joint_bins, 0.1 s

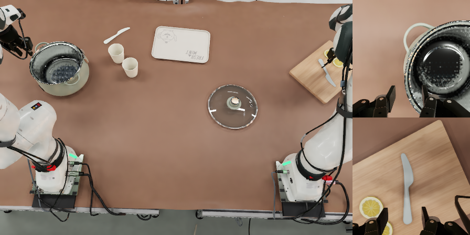R joints 22 22 -46 -124 25 138 125, 520 -746 113, 0 -1 -100, -25 97 -1, 56. L joints 54 -4 -30 -137 -9 132 29, 444 707 188, 1 -9 -100, 0 -100 9, 46. Camera -297 24 1180, 41 0 -91, 3 -100 2

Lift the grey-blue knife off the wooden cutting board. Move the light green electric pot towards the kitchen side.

126 131 131 127 132 131 125 125 128 132 128 127 130 132 127 170
